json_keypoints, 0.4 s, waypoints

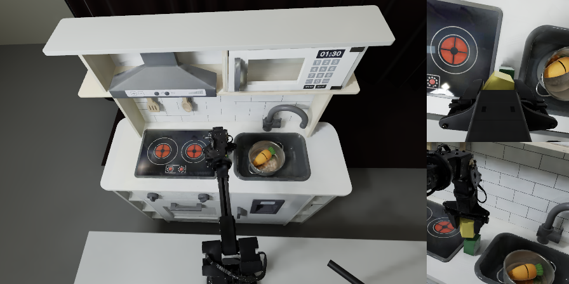R 338 19 134, 26 2 -96, 10 -99 1, 38. Camera 0 0 775, 50 5 -86, -1 -100 -7
{"arm": {"points": [306.2, 16.3, 250.0, 334.7, 47.5, 134.0, 340.8, -10.3, 134.5]}}

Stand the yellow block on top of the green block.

{"arm": {"points": [308.2, 5.9, 239.1, 339.1, 19.8, 123.6, 341.1, -0.1, 123.5]}}
